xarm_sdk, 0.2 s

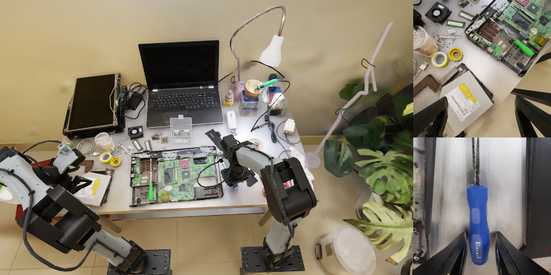R 285 -122 17, -1 0 -100, 39 -92 0, 35. L 251 414 194, 40 -41 -82, -70 -71 2, 77. Camera -84 4 904, 56 -2 -83, -3 -100 0
right.set_servo_cartesian([285.1, -122.0, 17.0, -179.9, 0.8, 22.8])
right.set_gripper_position(303)
left.set_servo_cartesian([250.6, 413.5, 193.9, 178.8, -34.9, -43.7])
left.set_gripper_position(670)

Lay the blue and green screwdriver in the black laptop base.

right.set_gripper_position(0)
left.set_gripper_position(672)
